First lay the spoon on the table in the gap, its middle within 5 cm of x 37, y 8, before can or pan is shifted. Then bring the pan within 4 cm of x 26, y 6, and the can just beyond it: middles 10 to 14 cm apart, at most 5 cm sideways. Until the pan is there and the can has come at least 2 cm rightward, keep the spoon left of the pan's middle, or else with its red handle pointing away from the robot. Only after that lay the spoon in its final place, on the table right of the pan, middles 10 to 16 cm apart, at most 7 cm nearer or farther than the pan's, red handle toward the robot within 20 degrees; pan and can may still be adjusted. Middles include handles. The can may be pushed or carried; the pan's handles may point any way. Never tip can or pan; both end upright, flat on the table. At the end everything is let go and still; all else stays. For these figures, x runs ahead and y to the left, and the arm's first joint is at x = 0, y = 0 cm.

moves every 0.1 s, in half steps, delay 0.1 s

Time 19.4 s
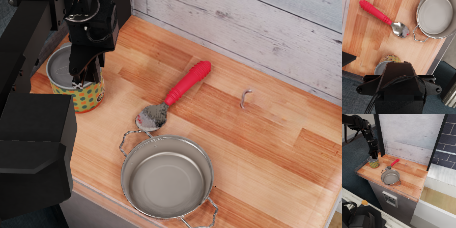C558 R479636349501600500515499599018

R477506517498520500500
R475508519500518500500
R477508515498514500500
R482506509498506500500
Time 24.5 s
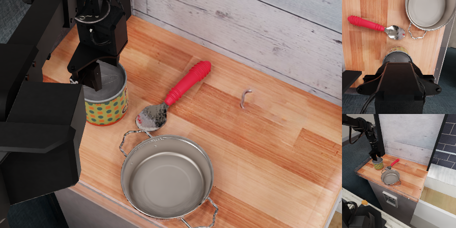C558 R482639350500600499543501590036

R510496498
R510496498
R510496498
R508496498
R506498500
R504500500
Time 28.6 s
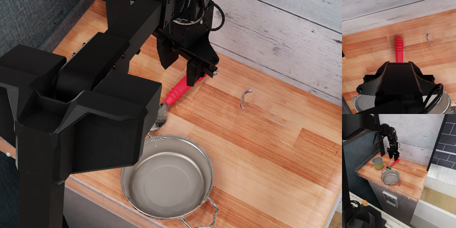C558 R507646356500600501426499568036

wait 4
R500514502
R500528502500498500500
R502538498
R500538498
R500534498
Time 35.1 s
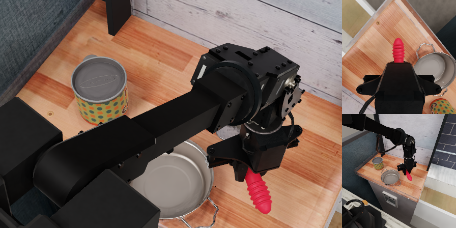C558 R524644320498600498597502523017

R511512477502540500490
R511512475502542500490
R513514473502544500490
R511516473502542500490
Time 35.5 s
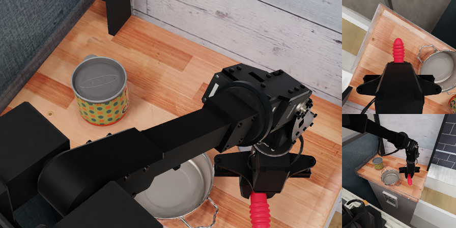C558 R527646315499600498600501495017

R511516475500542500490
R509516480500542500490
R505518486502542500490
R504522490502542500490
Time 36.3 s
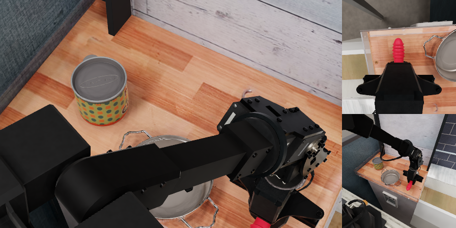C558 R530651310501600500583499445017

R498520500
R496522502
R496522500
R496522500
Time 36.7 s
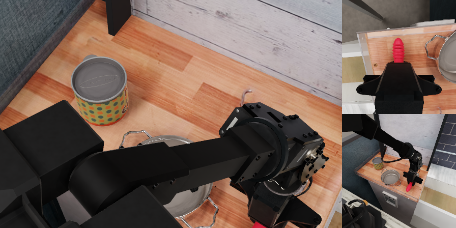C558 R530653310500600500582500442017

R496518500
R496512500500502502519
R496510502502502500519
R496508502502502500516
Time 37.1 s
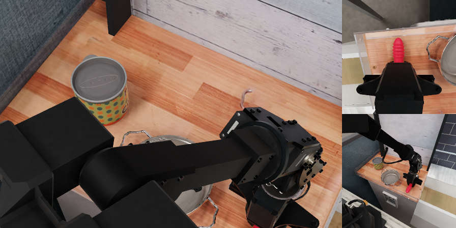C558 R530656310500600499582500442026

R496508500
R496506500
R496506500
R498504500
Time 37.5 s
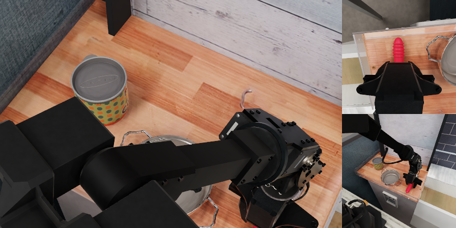C558 R530656310500600500581500442035

hold
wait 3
R500478500
R500454500
R500424500498500498500
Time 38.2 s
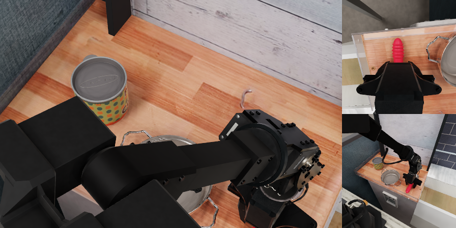C558 R529656309499600499581500442035

R502400502500502494500
R498412508502496492500
R493436512502490494500
R477464519498474496508
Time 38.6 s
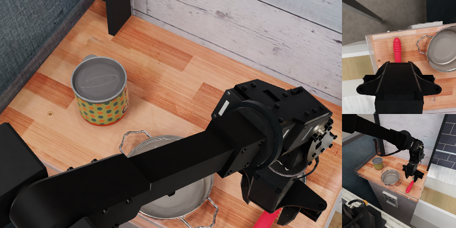C558 R528641309499600500580500440035

R467480525498460496508
R459490528496454496505
R455494528496456496500
R455496530496454496500
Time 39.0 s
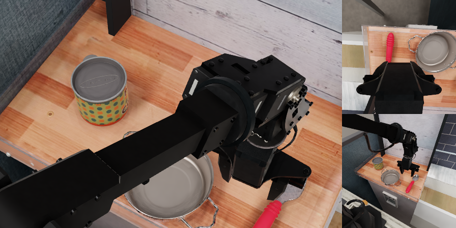C558 R523637315502600501591499458043

R455496530496454496500
R455496530496454496500
R455496528496454496500
R455498528496454496500
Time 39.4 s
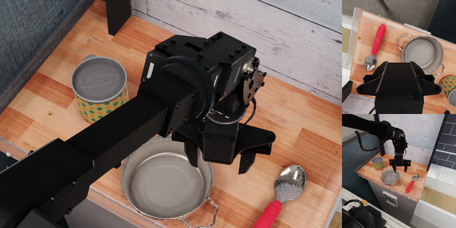C558 R515637320503600500599497485043

R457498528496456496500
R457496528496456496500
R455496530496454496500
R455498528494454496500
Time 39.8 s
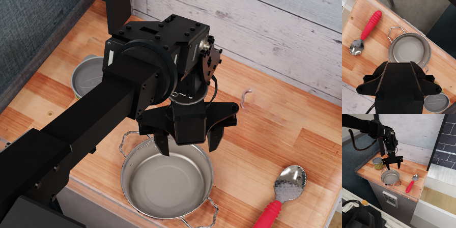C558 R506637325504600500599496512043

R455498528494454496500
R457498530494456496500
R457496530494456496500
R455496530496456496500
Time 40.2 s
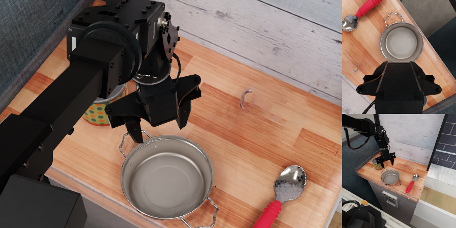C558 R498637331505600500592495539043

R455498528494454494500
R455498528494454494500
R455498530494456496500
R455498528494456496500
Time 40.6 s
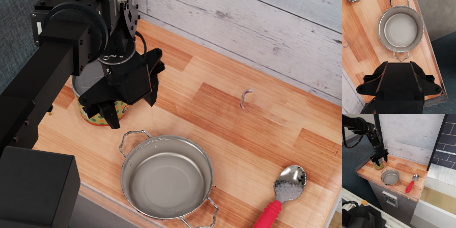C558 R491637336507600500579495560043

R457498528494456496500
R457496528494456496500
R455496528494456494500
R455498528494456494500
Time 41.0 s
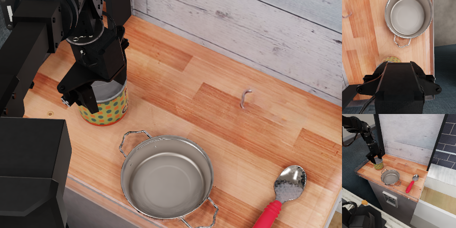C558 R482637342508600499557496582043

R455498528494456496500
R471498517496472496500
R477498513496478496500
R477500515496476496500
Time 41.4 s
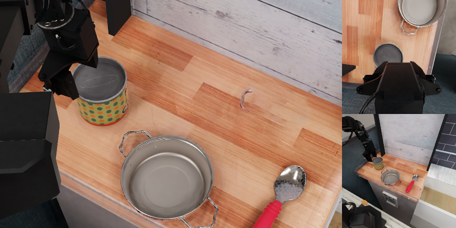C558 R476637347509600499538498592043

R475500517496474496500
R476500511496478496500
R486498507498486496500
R488498505498486496500
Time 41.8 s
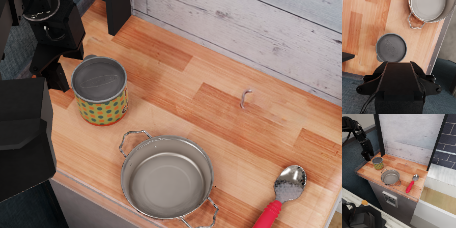C558 R472637350510600498527499596043

R488502507498482496500
R486504507496478496500
R486504507496478496500
R486504507498480496500
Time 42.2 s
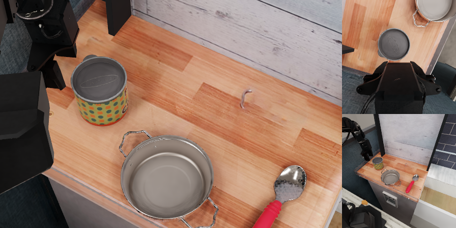C558 R470638351510599498518500598043

R490500504498486496500
R494498502500492496500
R498496502500494496500
R498496500500494496500
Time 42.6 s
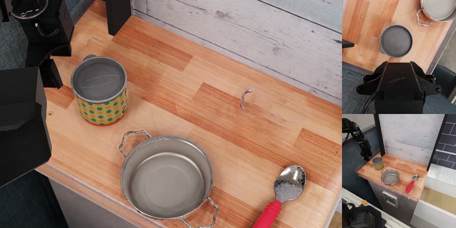C558 R469639352511599498513500599043

R498496500500494496500
R496496500
R496498500
hold
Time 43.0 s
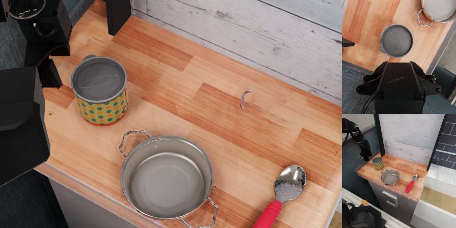C558 R469639352512599499511500599043

hold
hold
R498520502500500504500
R498540502498500508500
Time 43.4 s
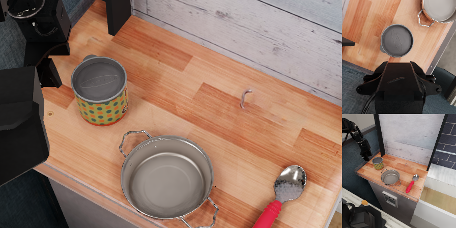C558 R469639352512599498510500600043

R498554502500502506500
R502560500
R512542497498504496500
R522524495497502488500
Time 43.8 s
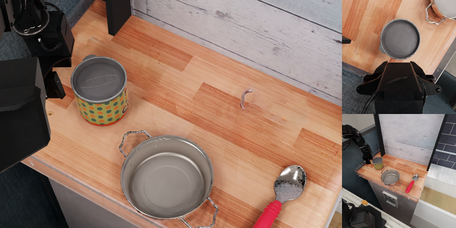C558 R468646353512599500507500600043

R526510497499504486500
R528506497499504486500
R530504497500504490500
R532504497
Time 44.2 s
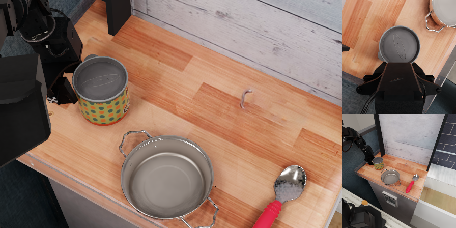C558 R472649352520598498507500600043

R540504494
R550502494
R556502496
R560502497
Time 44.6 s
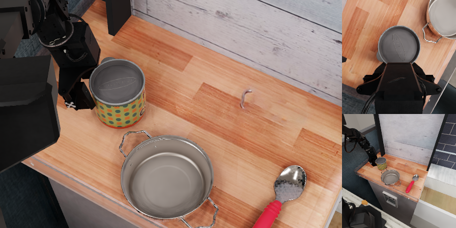C558 R478650351522598496508502600043

R570502495
R578500495
R584500492
R588498492504506500500
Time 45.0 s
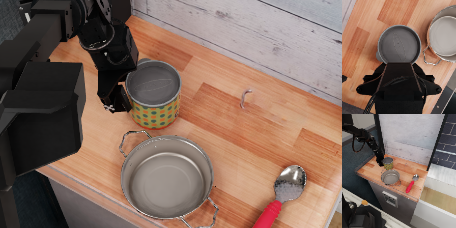C558 R490650350522598496507503600043

R576498493504506500500
R564498493
R528492499
R496486500
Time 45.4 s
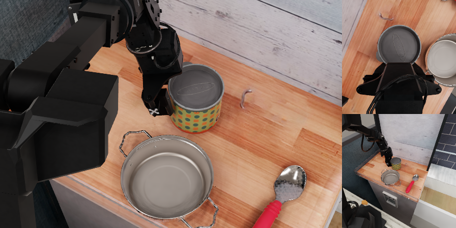C558 R502650349521598496509503600043

R484466503
R482446503
R482444505
R486448505
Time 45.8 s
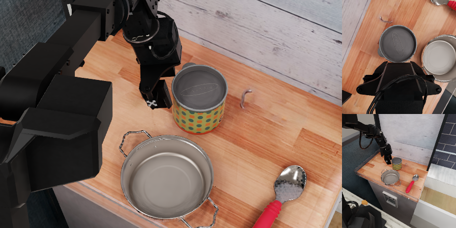C558 R501644349522597495509503600043

R492468502
R496486502
hold
hold
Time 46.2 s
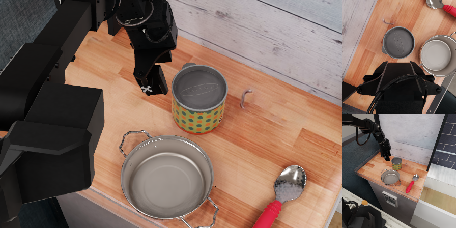C558 R500639349523597496509502600043

hold
hold
hold
hold
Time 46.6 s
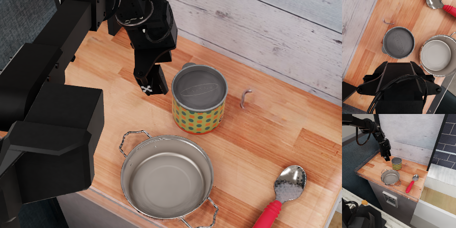C558 R500639349523597496509502600043

hold
hold
hold
hold
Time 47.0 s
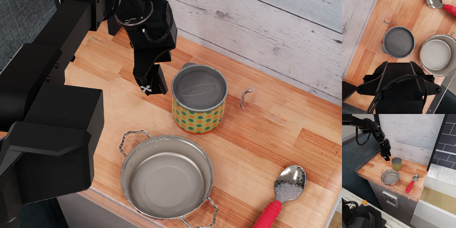C558 R500639349523597496509502600043

hold
hold
hold
hold
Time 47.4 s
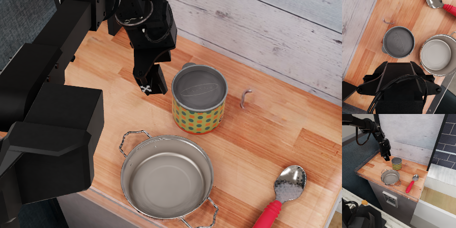C558 R500639349523597497509501600043

done
